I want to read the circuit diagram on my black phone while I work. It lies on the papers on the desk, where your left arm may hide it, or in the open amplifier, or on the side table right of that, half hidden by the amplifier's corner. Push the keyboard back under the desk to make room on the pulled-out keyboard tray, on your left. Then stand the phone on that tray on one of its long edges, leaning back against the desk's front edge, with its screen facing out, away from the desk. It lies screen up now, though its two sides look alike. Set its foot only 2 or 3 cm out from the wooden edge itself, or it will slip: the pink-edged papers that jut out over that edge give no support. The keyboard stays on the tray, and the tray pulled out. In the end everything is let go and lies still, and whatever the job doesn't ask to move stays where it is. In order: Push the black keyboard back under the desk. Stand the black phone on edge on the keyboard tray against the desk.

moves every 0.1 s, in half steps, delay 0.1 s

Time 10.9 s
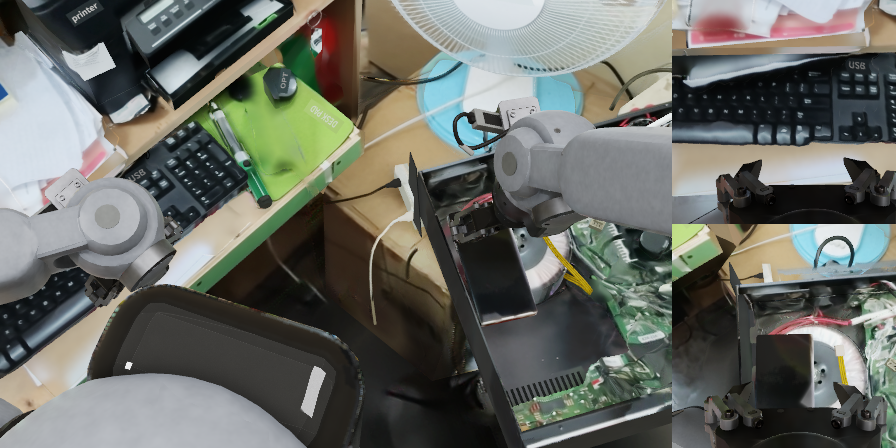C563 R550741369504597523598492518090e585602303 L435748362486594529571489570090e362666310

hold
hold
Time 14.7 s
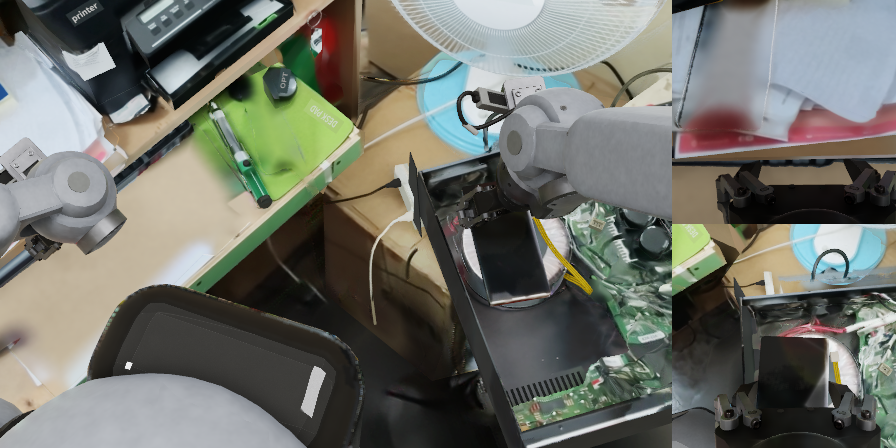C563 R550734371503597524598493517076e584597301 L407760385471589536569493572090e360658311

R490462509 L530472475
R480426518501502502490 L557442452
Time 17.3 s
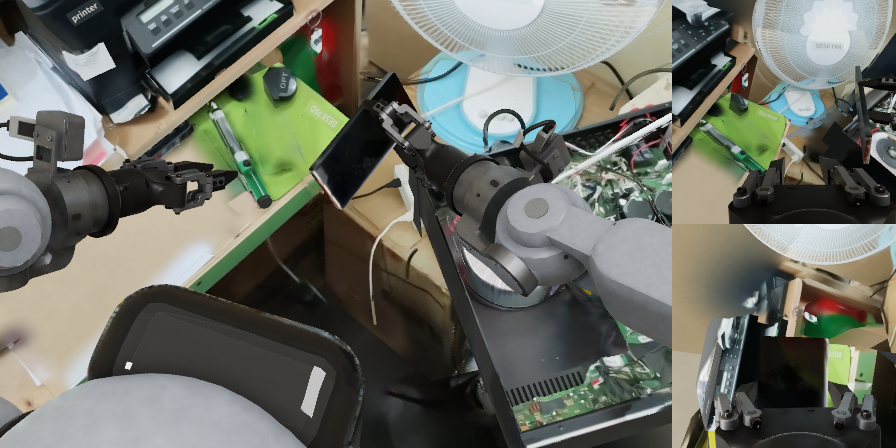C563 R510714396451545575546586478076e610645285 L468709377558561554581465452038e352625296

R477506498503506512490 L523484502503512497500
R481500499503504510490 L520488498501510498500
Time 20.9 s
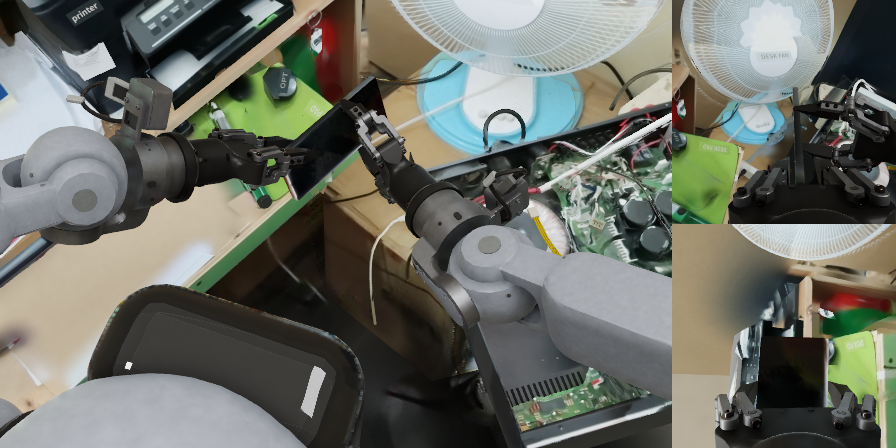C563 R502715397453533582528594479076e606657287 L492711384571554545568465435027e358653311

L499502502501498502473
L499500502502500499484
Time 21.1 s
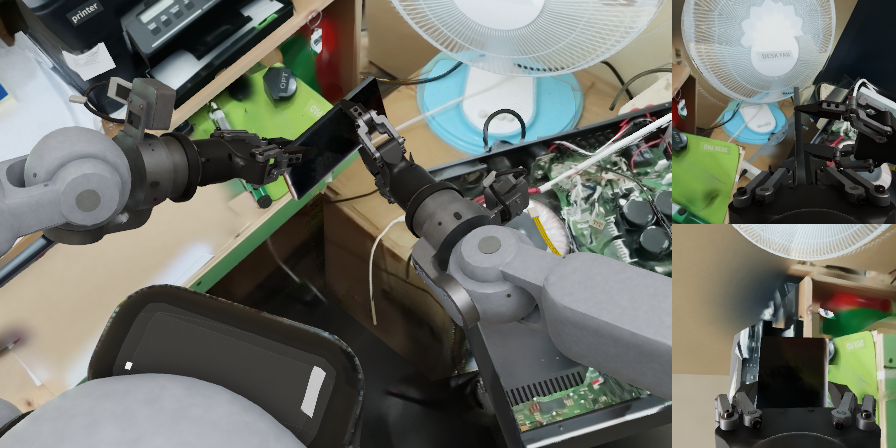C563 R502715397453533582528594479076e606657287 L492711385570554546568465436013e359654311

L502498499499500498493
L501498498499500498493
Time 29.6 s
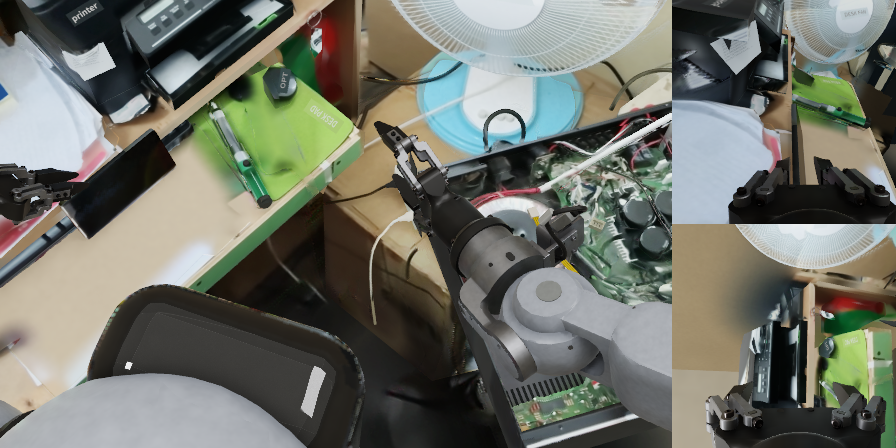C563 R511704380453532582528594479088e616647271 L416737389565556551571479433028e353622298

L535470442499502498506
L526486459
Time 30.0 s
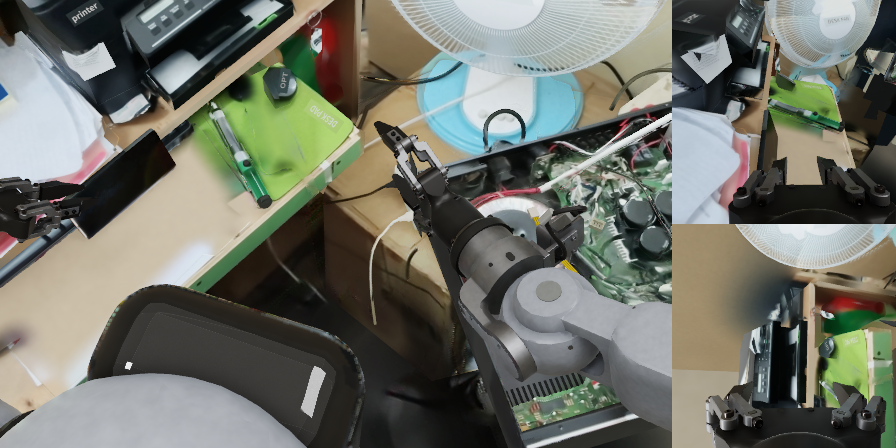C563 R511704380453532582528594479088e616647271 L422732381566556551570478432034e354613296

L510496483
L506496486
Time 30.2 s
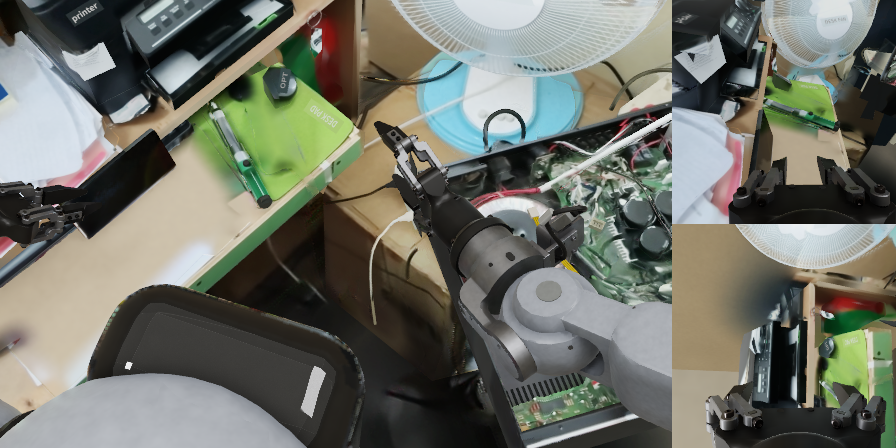C563 R511704380453532582528594479088e616647271 L423731379566556551570478432034e355612296

L506498486
L506498486
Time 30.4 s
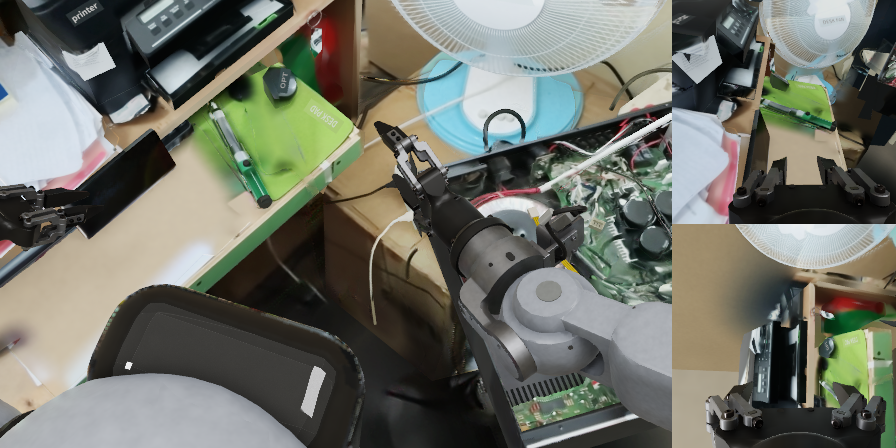C563 R511704380453532582528594479088e616647271 L424731378566556551570478432034e355611296

L506496486
L502498491
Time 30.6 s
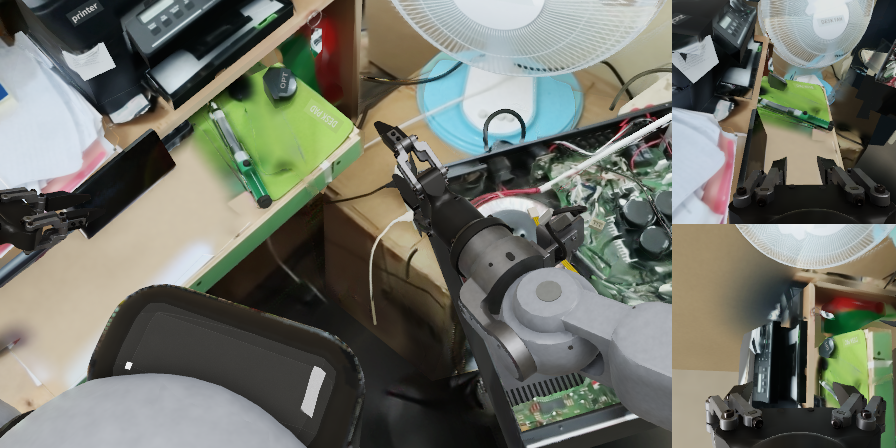C563 R511704380453532582528594479088e616647271 L425730376566556551570478432034e355610296

hold
hold
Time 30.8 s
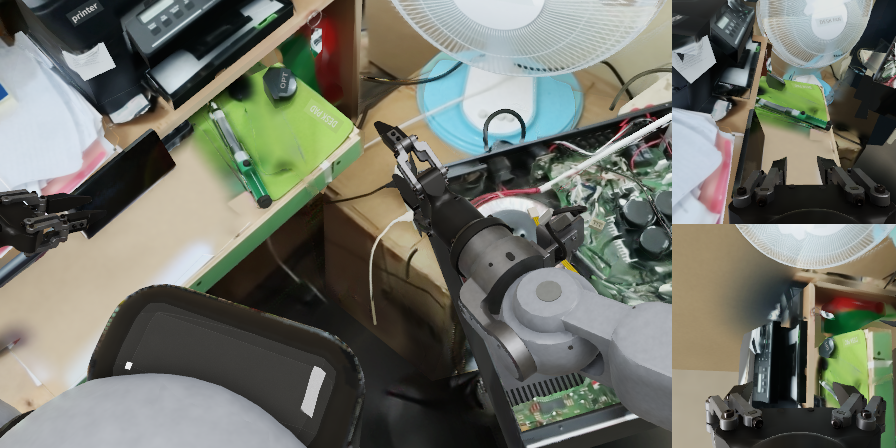C563 R511704380453532582528594479088e616647271 L425730376566556550570478432034e355610295

hold
hold
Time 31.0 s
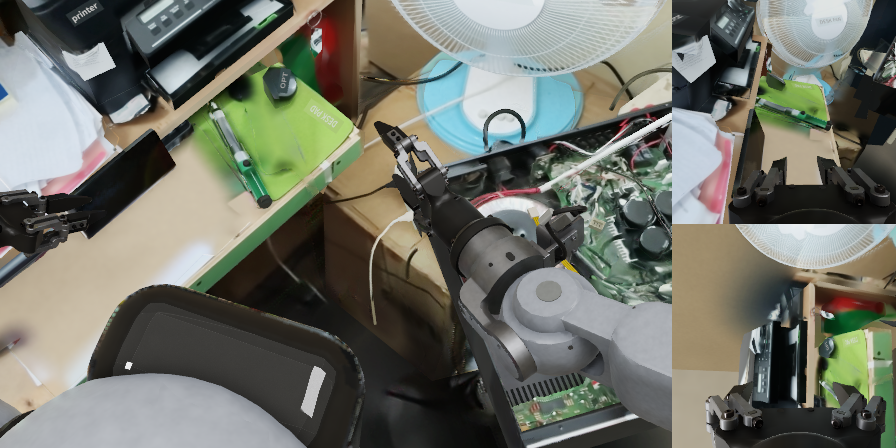C563 R511704380453532582528594479088e616647271 L425730376566556550570478432034e355609295

hold
hold
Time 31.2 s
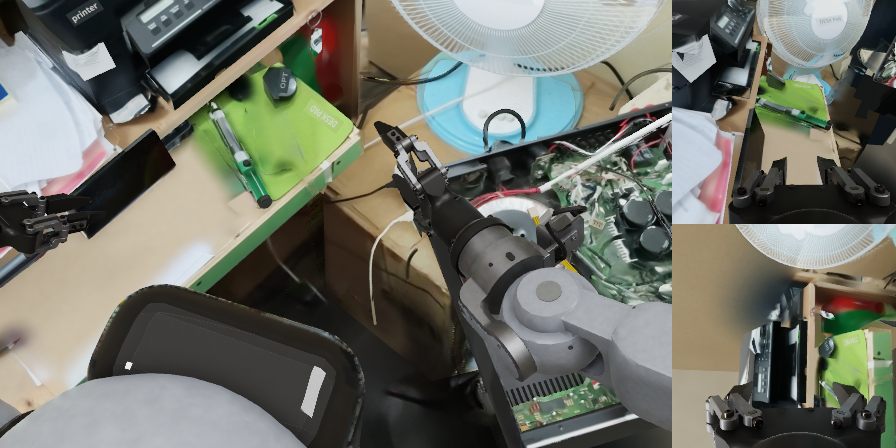C563 R511704380453532582528594479088e616647271 L425730375566556550570478432034e355609295

hold
hold
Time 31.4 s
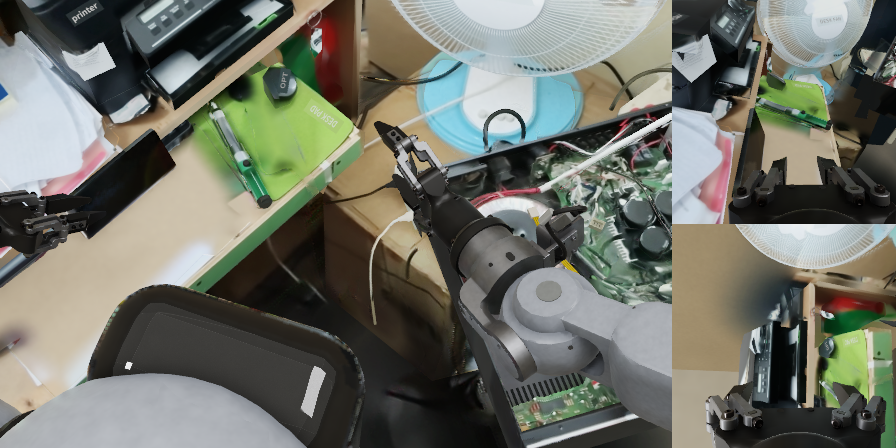C563 R511704380453532582528594479088e616647271 L425730375566556550570478432034e355609295

hold
hold
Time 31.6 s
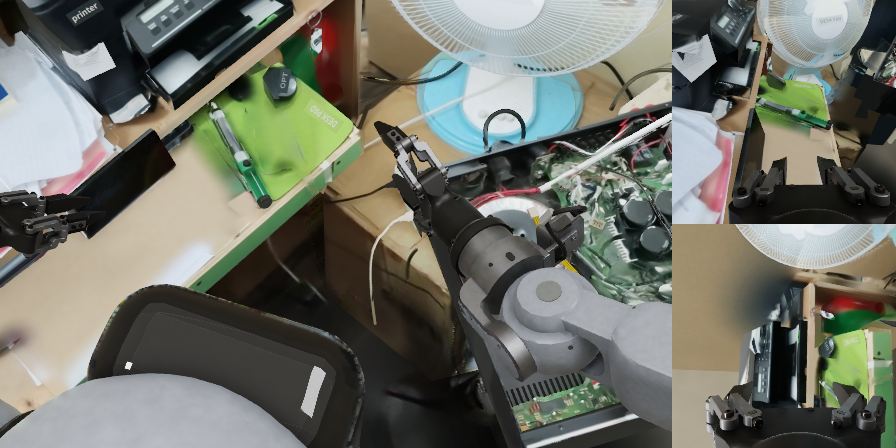C563 R511704380453532582528594479088e616647271 L425730375566556551570478432034e355609295

hold
hold
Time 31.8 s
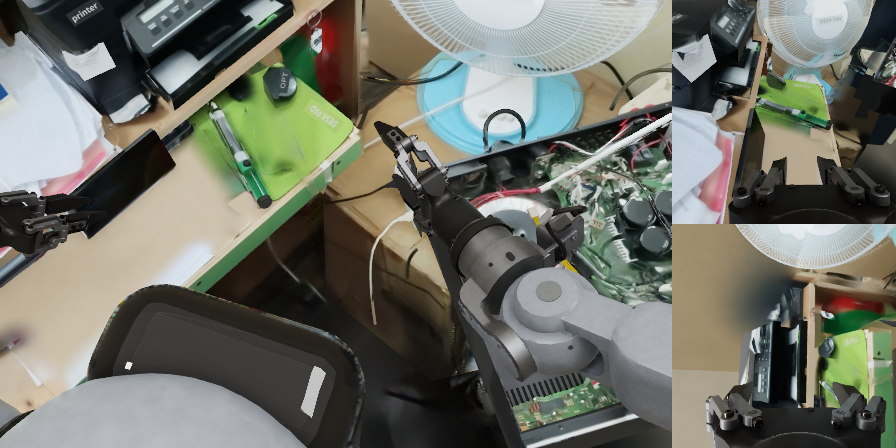C563 R511704380453532582528594479088e616647271 L425730375566556551570478432034e355609295

hold
hold
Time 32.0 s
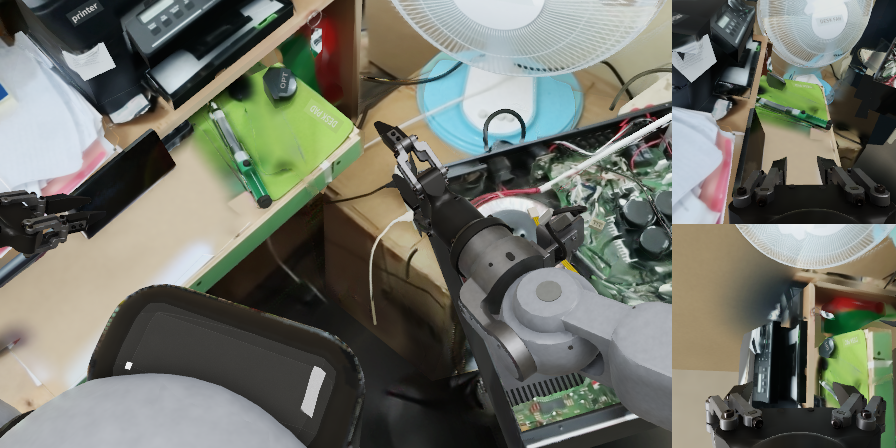C563 R511704380453532582528594479088e616647271 L425730375566556551570478432034e355609295

done
